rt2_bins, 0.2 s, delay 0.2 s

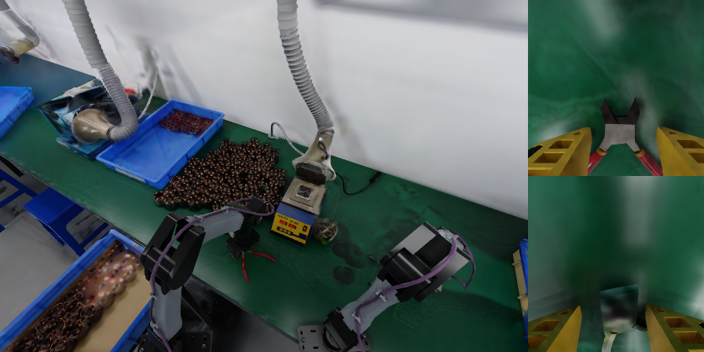R 172 -497 13, 8 11 -99, -83 55 -1, 46. L 291 30 13, 5 5 -100, 62 -78 0, 49. Camera -116 -43 855, 67 -2 -74, -5 -100 -2

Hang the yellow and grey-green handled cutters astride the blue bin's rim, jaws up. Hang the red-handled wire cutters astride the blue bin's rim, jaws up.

0 128 128 128 128 128 129 248 128 128 128 128 128 129 236
